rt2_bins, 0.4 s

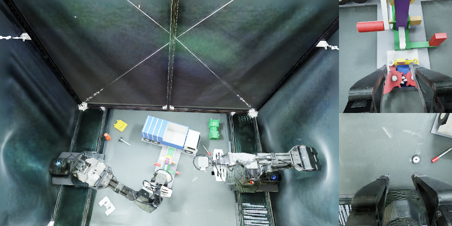R -6 -241 191, 0 17 -98, 100 0 0, 32. L -46 30 75, 70 -16 -69, -25 -97 -4, 36. Camera -218 11 1257, 44 -2 -90, 3 -100 3

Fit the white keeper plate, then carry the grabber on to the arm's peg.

0 128 128 128 128 128 128 127 103 160 141 139 150 114 107
